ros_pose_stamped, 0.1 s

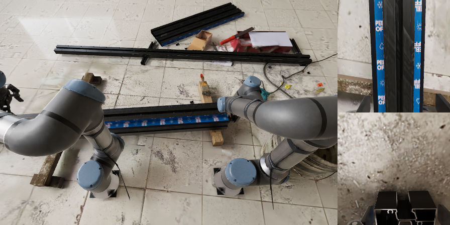R 384 -381 19, -9 23 -97, -93 -37 0, 86. L 295 702 300, 0 0 -100, 100 6 0, 88. Camera -184 -25 1021, 52 0 -85, -2 -100 -2
right_pose: {position: {x: 0.3840, y: -0.3812, z: 0.0187}, orientation: {x: -0.822, y: 0.556, z: 0.102, w: 0.068}}
right_gripper: {position: 0.0859}
left_pose: {position: {x: 0.2954, y: 0.7022, z: 0.2995}, orientation: {x: -0.686, y: -0.728, z: 0.002, w: 0.001}}
left_gripper: {position: 0.0876}

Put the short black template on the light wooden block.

right_pose: {position: {x: 0.3840, y: -0.3807, z: 0.0191}, orientation: {x: -0.824, y: 0.553, z: 0.104, w: 0.070}}
right_gripper: {position: 0.0456}
left_pose: {position: {x: 0.2953, y: 0.7019, z: 0.2994}, orientation: {x: -0.686, y: -0.727, z: 0.002, w: 0.001}}
